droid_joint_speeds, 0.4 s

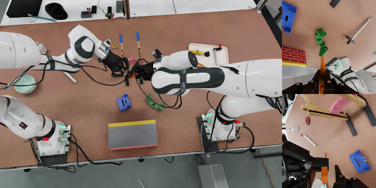R joints 24 -21 54 -147 85 176 26, 206 -12 293, 29 65 -70, -29 -64 -72, 42. L joints -41 -7 -15 -139 -67 135 -45, 218 17 270, -30 -66 -69, 69 -65 32, 11. Camera -264 -18 1050, 42 -2 -91, -8 -100 -1

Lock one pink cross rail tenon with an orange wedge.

[-0.01, 0.00, 0.00, 0.00, 0.00, 0.00, 0.00, 0.52, 0.00, 0.00, 0.00, 0.00, 0.00, 0.00, 0.00, 1.00]
